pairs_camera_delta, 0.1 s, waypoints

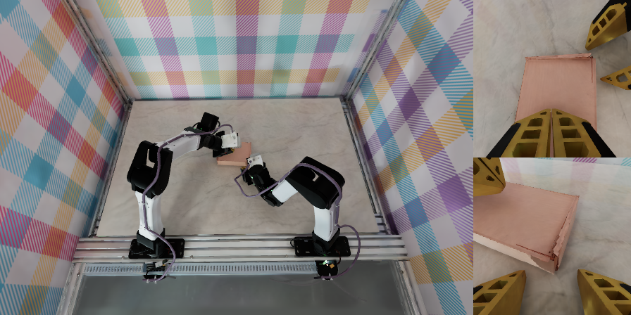R 63 41 1066, -27 -45 85, 95 -29 14, 51. L -20 -38 1053, 64 20 75, 5 96 -29, 0. Camera 963, -1 -50 -86

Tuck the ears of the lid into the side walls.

R: position x=-1 y=+0 z=+0 rotation rx=-0.4 ry=-0.6 rz=-0.4 grip=+1 | L: position x=-13 y=-3 z=+11 rotation rx=+0.6 ry=-3.1 rz=-1.5
